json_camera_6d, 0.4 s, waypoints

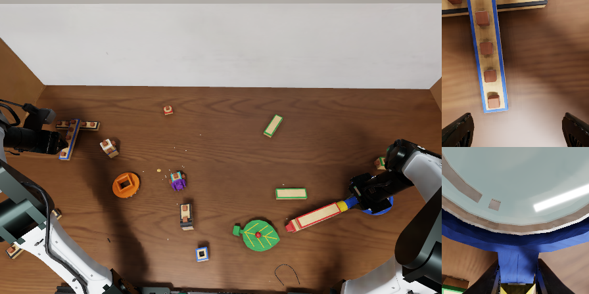R 384 165 712, -21 53 82, 35 83 -44, 23. L -528 -10 767, 11 11 99, 99 11 -12, 63. Camera 754, -2 -49 -87
{"right": {"position": [0.384, 0.165, 0.712], "rotation": [0.912, -0.194, 0.363, 0.351, 0.827, -0.440], "gripper": 0.023}, "left": {"position": [-0.528, -0.010, 0.767], "rotation": [0.125, -0.988, 0.093, 0.986, 0.113, -0.124], "gripper": 0.063}}

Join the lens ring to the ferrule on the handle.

{"right": {"position": [0.388, 0.168, 0.711], "rotation": [0.911, -0.206, 0.357, 0.364, 0.809, -0.461], "gripper": 0.000}, "left": {"position": [-0.553, -0.015, 0.771], "rotation": [0.043, -0.991, 0.128, 0.998, 0.038, -0.044], "gripper": 0.064}}
